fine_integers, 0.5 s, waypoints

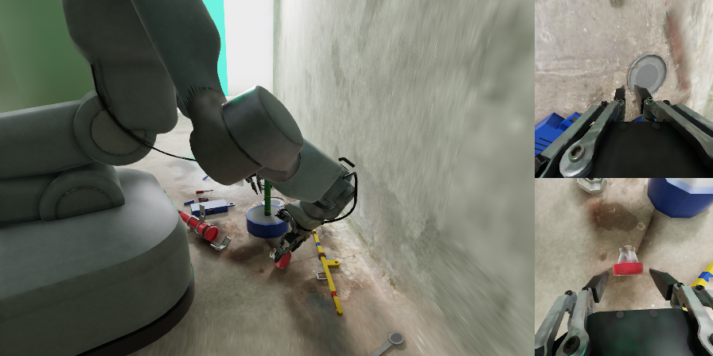R 304 -184 45, -12 41 -90, 97 25 -1, 73. L 463 241 50, 23 -20 -95, 72 -62 30, 16. Camera -104 -749 558, 49 79 -36, 85 -52 0
30434,-18392,4464,-16922,-21814,-3671,7297,46268,24108,4976,25959,11865,1778,1630

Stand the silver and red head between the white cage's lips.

30318,-18000,3724,-16824,-21867,-3644,3244,46263,24116,4972,25973,11867,1772,1591
